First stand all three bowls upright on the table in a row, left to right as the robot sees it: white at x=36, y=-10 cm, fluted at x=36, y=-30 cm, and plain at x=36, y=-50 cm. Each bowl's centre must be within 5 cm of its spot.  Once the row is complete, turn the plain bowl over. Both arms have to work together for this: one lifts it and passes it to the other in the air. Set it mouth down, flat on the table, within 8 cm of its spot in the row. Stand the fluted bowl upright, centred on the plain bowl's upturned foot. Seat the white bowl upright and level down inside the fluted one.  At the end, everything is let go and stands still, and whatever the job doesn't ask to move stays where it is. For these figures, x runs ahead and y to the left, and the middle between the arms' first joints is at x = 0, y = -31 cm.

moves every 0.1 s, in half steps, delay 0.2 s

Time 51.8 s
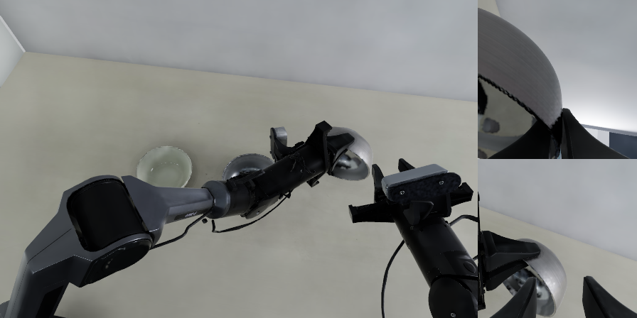C560 R561618311496534594597480511034 L555634335585501552495401511005

R558522430469532521500 L546554448533508493496
R559524426470534517500 L530546461525504492496
R559524426472536515500 L520538474519502493496
R548522436478530512500 L510534486514500496496
R536518448482526511500 L503530495510500498496
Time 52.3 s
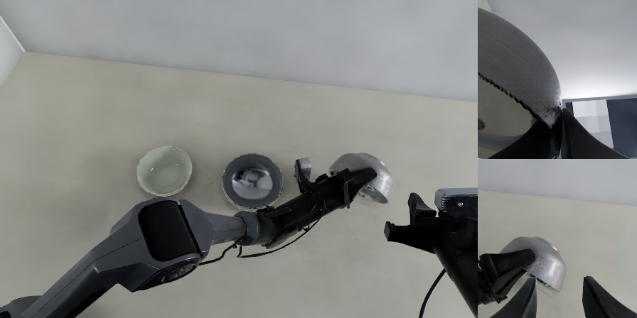C560 R573620298509551586600496492034 L566646324589487545490401491005

R521512468489514506500 L502526498508500499496
R509508482492508503500 L500524500
R503506493 L500524500
R499506496 L500522498
R499506496 L498522500
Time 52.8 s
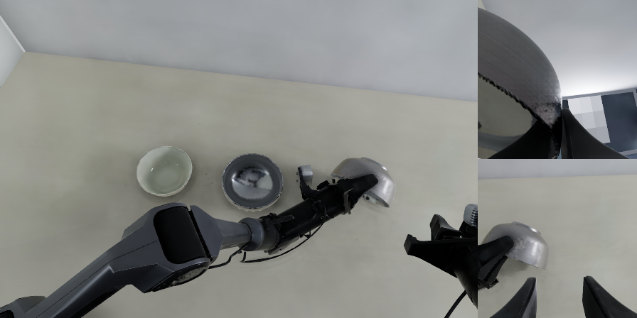C560 R579621290518557580598500478034 L567649323588482544487402487005

R500506498 L498522500
R498506498 L500522498
R498504498 L500522498
L498520500
L500520500
